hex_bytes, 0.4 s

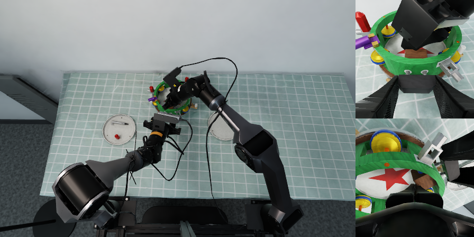R -39 739 390, -48 86 17, -63 -21 -75, 0. L -45 746 321, 20 53 83, 97 0 -24, 46. Camera 851, 0 92 39, 100 0 0

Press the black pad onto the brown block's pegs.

8028037FD800800800FFF81F801829800800800FF7
